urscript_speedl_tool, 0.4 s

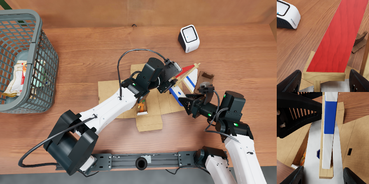R 195 648 194, -68 46 57, 73 52 45, 44. L 142 628 289, 71 54 45, 53 2 -85, 53. Camera 793, 0 95 33, 100 0 0

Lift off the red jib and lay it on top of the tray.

speedl(in_tool([0.000, 0.000, 0.000, 0.00, 0.00, 0.00]), a=5) # right
rq_move(255) # right
speedl(in_tool([0.001, 0.000, -0.001, -0.01, 0.00, 0.00]), a=5) # left
rq_move(117) # left
